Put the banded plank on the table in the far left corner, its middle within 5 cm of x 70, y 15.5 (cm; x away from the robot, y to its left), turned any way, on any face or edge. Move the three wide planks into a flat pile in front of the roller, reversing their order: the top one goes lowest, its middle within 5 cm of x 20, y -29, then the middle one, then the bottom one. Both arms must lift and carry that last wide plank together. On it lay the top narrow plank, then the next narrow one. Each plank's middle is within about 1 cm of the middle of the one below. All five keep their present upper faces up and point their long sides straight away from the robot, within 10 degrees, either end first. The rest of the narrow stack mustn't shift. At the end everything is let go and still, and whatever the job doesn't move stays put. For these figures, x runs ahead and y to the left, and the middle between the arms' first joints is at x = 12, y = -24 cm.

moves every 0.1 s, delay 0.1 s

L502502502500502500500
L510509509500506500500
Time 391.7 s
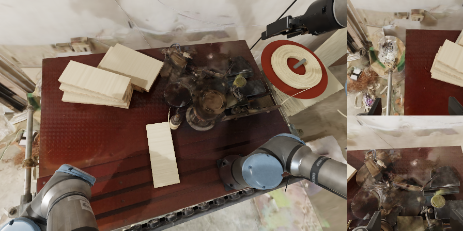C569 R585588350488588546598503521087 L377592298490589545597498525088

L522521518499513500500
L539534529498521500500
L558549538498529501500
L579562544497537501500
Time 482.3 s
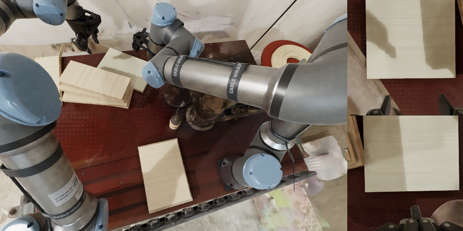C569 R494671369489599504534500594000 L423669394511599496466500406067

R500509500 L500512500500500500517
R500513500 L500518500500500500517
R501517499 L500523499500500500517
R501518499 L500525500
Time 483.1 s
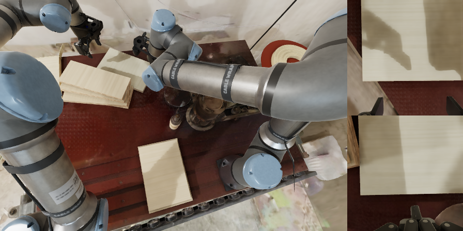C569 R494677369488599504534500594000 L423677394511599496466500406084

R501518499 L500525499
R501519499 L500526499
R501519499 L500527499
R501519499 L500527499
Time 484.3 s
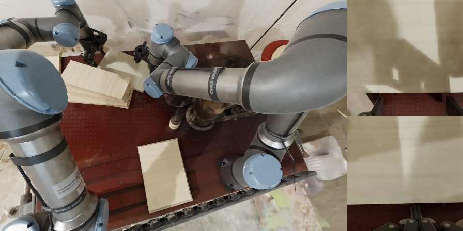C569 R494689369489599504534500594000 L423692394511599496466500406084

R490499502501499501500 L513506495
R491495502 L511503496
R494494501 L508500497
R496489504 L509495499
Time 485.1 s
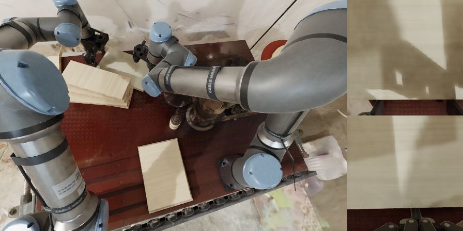C569 R493688370489599504534500594000 L425691394511599496467500406084

R499474513 L512478510
R499476511 L512481509
R498481508 L511487506
R497486506 L510492503
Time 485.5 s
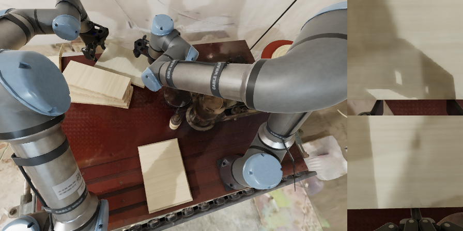C569 R494683373489599504534500594000 L426686397511599496467500406084

R496490503 L509497501
R496492502 L508499499
R495494501 L508501499
R495494501 L508501498
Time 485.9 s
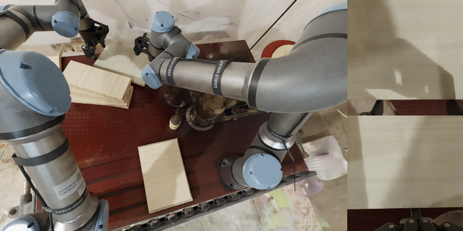C569 R494682374489599504534500594000 L426684398511599496467500406084

R495495501 L508501498
R495495501 L508501498
R495495501 L508502498
R495495501 L508502498
R495495501 L508501498
R495495501 L508501498
R495495501 L508501498
R495495501 L508502498
R498490502 L511497500499502499500
R501486503501501502500 L515492502
R504481504 L518488504
R506478504 L520485504
R507477504 L521485504499503499500
R507477503501501501500 L522484504499503499500
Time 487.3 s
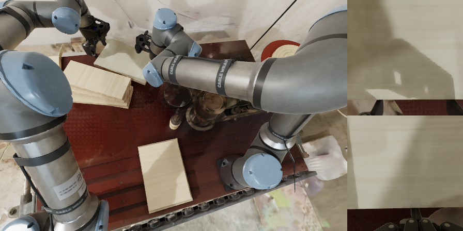C569 R496679374489599504535500594000 L428681399511599496466500406084

R507476502500502501500 L523483503499503499500
R507476502 L523483503499503499500
R507476501 L523483502499503499500
R507475499501502502500 L523482501499503499500
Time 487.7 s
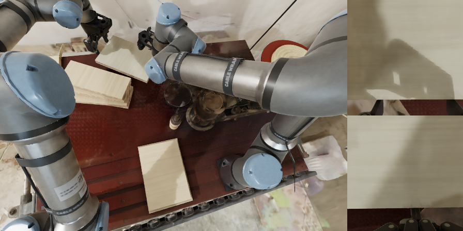C569 R499674375489599504536500593000 L431677401511599496464500407084

R507475497501503502500 L523482499499503499500
R507475496501503502500 L523482498499504499500
R508476494501503501500 L524482497499504499500
R507477492501503501500 L524481496500504499500
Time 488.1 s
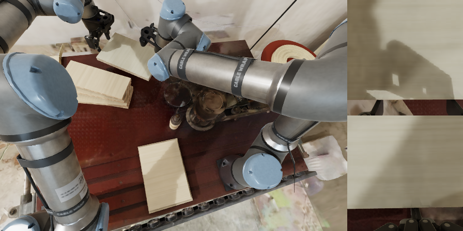C569 R501669374489599504538500593000 L434673402511599495462499407084

R507478490501503501500 L524480494500504499500
R507478489501504501500 L524480493500504499500
R506479488501503501500 L523481492500505499500
R505480486501504501500 L522482490500505499500
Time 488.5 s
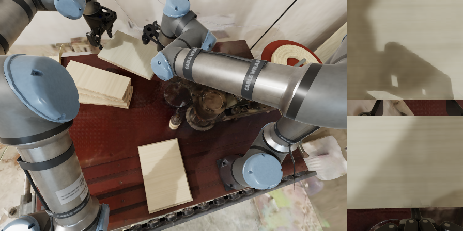C569 R504665372489599505541500591000 L438669401511599495460500408084

R504481484501503501500 L521483489499505499500
R504481483501504501500 L521483487499505499500
R504482482501504501500 L521484486499505499500
R504483483501504501500 L520485486499505499500
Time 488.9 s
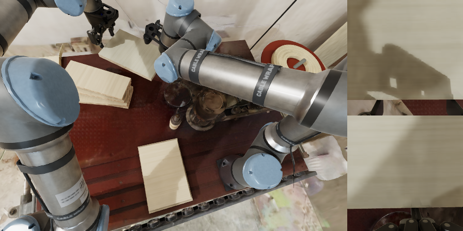C569 R505661368489599505543500590000 L441665400511599494457500410084

R503484482501504501500 L520486485500505499500
R503485481501503501500 L519488484499505499500
R502486480501503501500 L518489483499505499500
R502486479501504501500 L518489482499505499500
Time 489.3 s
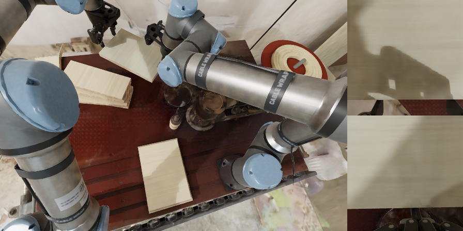C569 R507658364489599506546500589000 L443661397511599494454500411084

R502486479501504501500 L518490482499505499500
R502487479501504501500 L517490482499504499500
R501488479501504501500 L517491481499504499500
R501489479501504501500 L516492481499504499500
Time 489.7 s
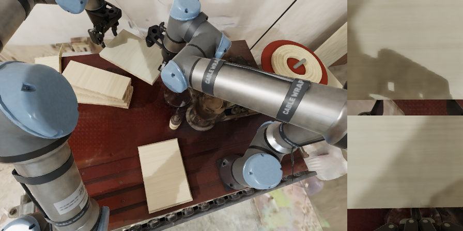C569 R508655358489599506549500587000 L445659394511599494451500413084

R500490478500503501500 L516492480499505499500
R500490477500503501500 L516493480500505499500
R500490477500503501500 L516493480500505499500
R500490477501504501500 L516493480500505500500
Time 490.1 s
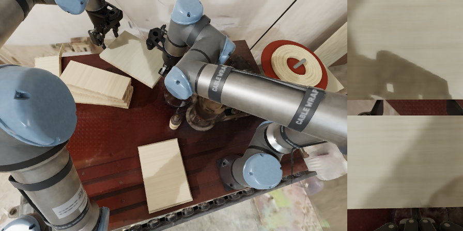C569 R509653353489599506552500585000 L447657391511599493448500414084

R500490477501504501500 L516493480499505500500
R500491478501504501500 L515494480499504500500
R500492478501504501500 L515494480499504499500
R500493478501503501500 L515495479499504499500
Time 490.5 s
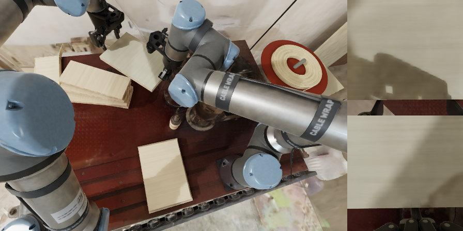C569 R509651347490599506555500584000 L449655387510599493446500416084

R500493478501503501500 L515495479499504499500
R500493477501503501500 L515496479499504499500
R499493477501504501500 L515496479499505499500
R499493477501504501500 L515496479499505499500
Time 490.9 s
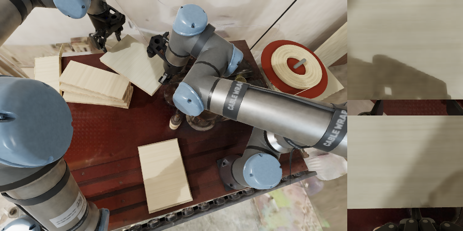C569 R510650342490599507557500582000 L451654383510599493443499418084

R499493477501504501500 L514496479500505499500
R499494478501504501500 L514496479500504499500
R500494478501503501500 L514497479500504499500
R500495478501503501500 L514497478499504499500
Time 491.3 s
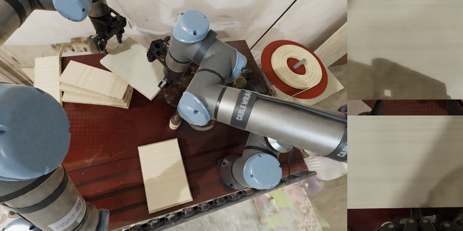C569 R510649336490599507560500580000 L452653379510599492441500420084

R500495477501503501500 L514497478499504499500
R499495477501504500500 L514497478499504499500
R499495477501504500500 L514498478499504499500
R499495477501504500500 L514498478499504499500
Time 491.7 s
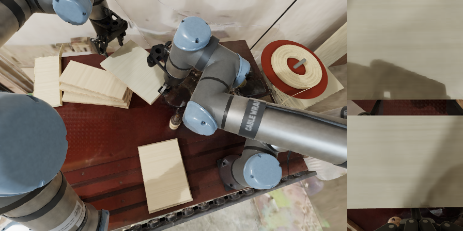C569 R511649330490599507562500578000 L454652375510599492438500421084

R499495477501504501500 L514498478499504500500
R499496478501503501500 L513498478499504500500
R499496478501503501500 L513498478500504500500
R499497477501503501500 L514498478500504499500
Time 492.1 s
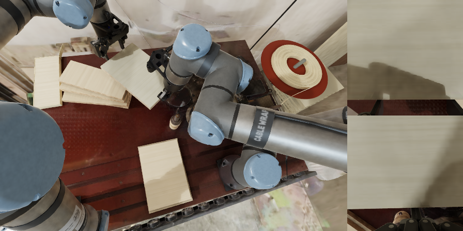C569 R511648324491599508565500576000 L456652371509599492436499423084

R499497477501504501500 L514499478500504499500
R499497477501504501500 L514499477499504499500
R499497477501504501500 L514499477499504499500
R499497477500504501500 L514499477499504499500
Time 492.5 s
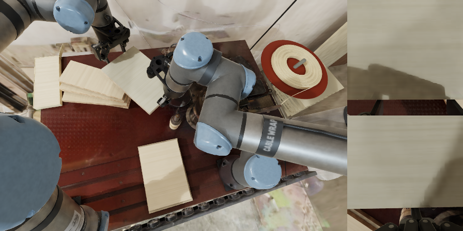C569 R511648318491599508567500574000 L457652367509599492434500425084

R499497477500504501500 L514499477499505499500
R499497478501503501500 L514499478499504499500
R500497477501503501500 L514500477499504499500
R500498478501503501500 L514500477499504499500
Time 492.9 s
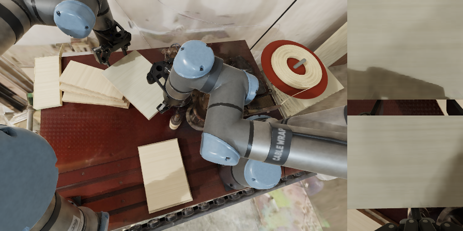C569 R511647312491599508569500572000 L459651362509599491431500427084

R500498477501504501500 L514500477499504499500
R500499477501504501500 L513500477500504499500
R499499477501504501500 L513500477500504499500
R499499477501504501500 L513501477500504499500
